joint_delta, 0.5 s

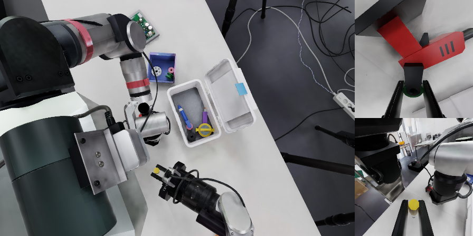R joints -66 -63 98 -104 26 -48 -29, 96 -61 225, -60 73 -33, 80 56 -20, 18. L joints -54 32 -95 -103 -151 -67 32, 131 82 25, 0 0 -100, 66 75 0, 35. Camera 182 -23 918, 6 14 -99, 91 -40 0

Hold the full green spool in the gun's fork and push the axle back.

R500500500500500500500482 L507507495489492496493465
